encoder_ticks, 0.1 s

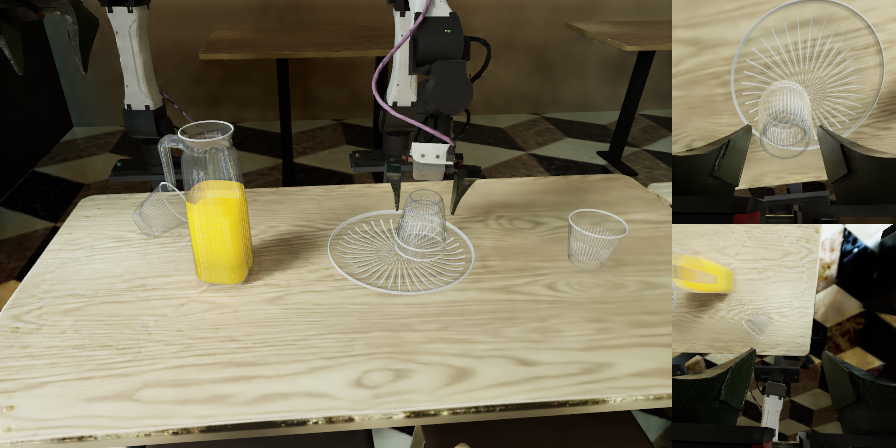R joints -11 86 111 -86 -6 -9, 282 -316 316, 48 1 -88, -1 -100 -1, 87. L joints -3 98 72 -42 3 7, 361 247 92, 37 -8 -93, -19 -98 1, 87. Camera 1065 38 500, -85 7 -53, 9 100 0
1918,3030,3313,1065,1983,1941,87,2019,3168,2863,1575,2084,2133,87

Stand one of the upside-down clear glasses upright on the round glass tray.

1918,3030,3313,1065,1983,1941,87,2019,3168,2866,1579,2086,2132,87
